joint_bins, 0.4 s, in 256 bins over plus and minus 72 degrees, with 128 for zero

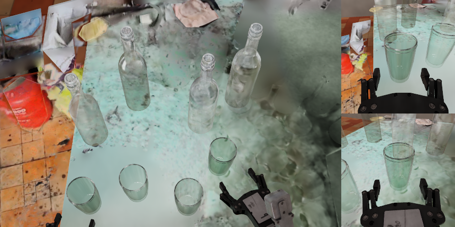R joints -23 12 -5 -95 6 -10 18, 417 -142 85, 88 44 -17, 44 -90 0, 70. L joints 45 3 -4 -104 -3 -20 -14, 318 223 83, 97 -15 -18, -15 -99 0, 70. Camera 145 0 862, 50 2 -86, 2 -100 -1

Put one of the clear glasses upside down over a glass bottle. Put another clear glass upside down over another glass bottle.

137 126 125 140 126 125 127 255 121 128 129 136 129 127 129 255
